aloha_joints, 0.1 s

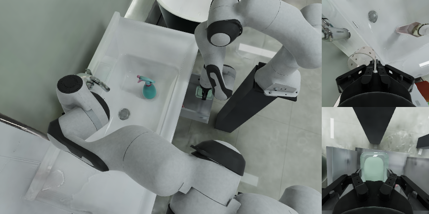R joints 4 73 2 -137 6 205 129, 270 -306 -286, -9 -2 -100, -9 100 -1, 73. L joints -2 49 -16 -75 30 128 52, 764 174 110, 19 14 -97, -79 60 -7, 6. Camera 380 313 963, 10 -33 -94, -96 -28 0
[-0.040, 0.856, -0.287, -1.310, 0.518, 2.239, 0.908, 0.07, 0.062, 1.277, 0.042, -2.385, 0.110, 3.574, 2.250, 0.86]

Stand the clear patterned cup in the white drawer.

[-0.040, 0.855, -0.287, -1.310, 0.518, 2.239, 0.908, 0.00, 0.025, 1.408, 0.048, -2.220, 0.127, 3.538, 2.266, 0.39]
